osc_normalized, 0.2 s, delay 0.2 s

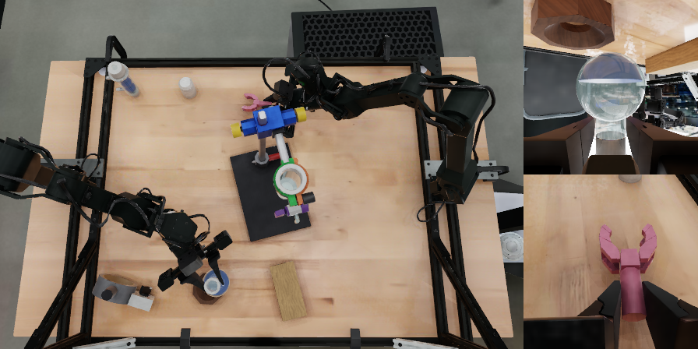R 228 -12 42, 15 79 -60, 99 -16 4, 13. L -228 108 104, -76 -54 -37, 57 -82 2, 28. Camera -160 -3 949, 21 1 -98, 0 -100 -1

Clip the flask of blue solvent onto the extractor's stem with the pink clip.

[-0.054, -0.041, 0.026, -0.024, 0.003, 0.062, 1.00, 0.046, -0.059, 0.011, -0.012, -0.016, 0.071, 1.00]
